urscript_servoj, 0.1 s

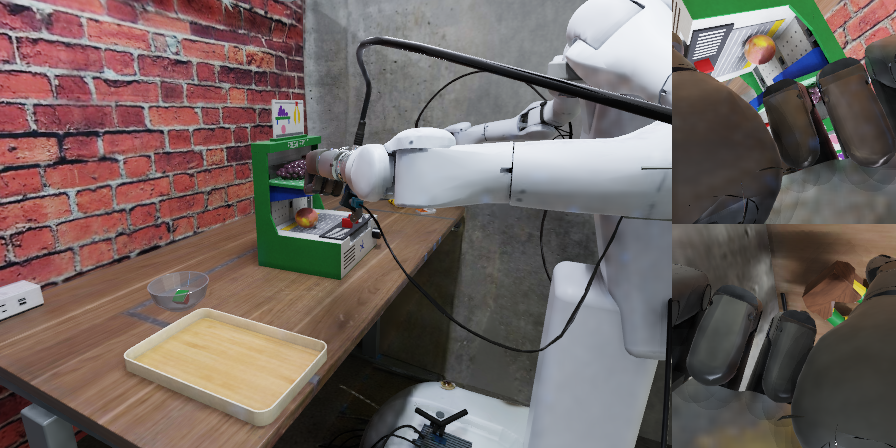R joints -51 -65 -6 -73 -38 -14 32, 510 -692 58, -5 -7 -100, -68 73 -2, 53, tips -25 -125 250, -23 -189 251, -3 -137 150, 18 -140 143, 34 -152 127. L joints 103 52 -41 -113 42 -43 19, 395 295 231, 39 -39 -83, 81 -28 51, 75, tips -55 123 240, -56 211 239, -19 146 142, 0 150 131, 19 159 122. Camera 42 970 418, 45 -85 -28, -88 -47 0
servoj([-0.8957, -1.1365, -0.1055, -1.2707, -0.6561, -0.2455, 0.5570]) # right
rq_move(111) # right
set_thumb([-0.025, -0.125, 0.250]) # right
set_index([-0.023, -0.189, 0.251]) # right
set_middle([-0.003, -0.137, 0.150]) # right
set_ring([0.018, -0.140, 0.143]) # right
set_little([0.034, -0.152, 0.127]) # right
servoj([1.7942, 0.9134, -0.7211, -1.9778, 0.7248, -0.7548, 0.3370]) # left
rq_move(50) # left
set_thumb([-0.055, 0.123, 0.240]) # left
set_index([-0.056, 0.211, 0.239]) # left
set_middle([-0.019, 0.146, 0.142]) # left
set_ring([0.000, 0.150, 0.131]) # left
set_little([0.019, 0.159, 0.122]) # left

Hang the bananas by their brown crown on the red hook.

servoj([-0.8801, -1.1173, -0.1262, -1.2421, -0.6662, -0.2364, 0.5364]) # right
rq_move(117) # right
set_index([-0.022, -0.189, 0.251]) # right
rq_move(43) # left
set_thumb([-0.055, 0.124, 0.240]) # left
set_ring([0.000, 0.150, 0.132]) # left
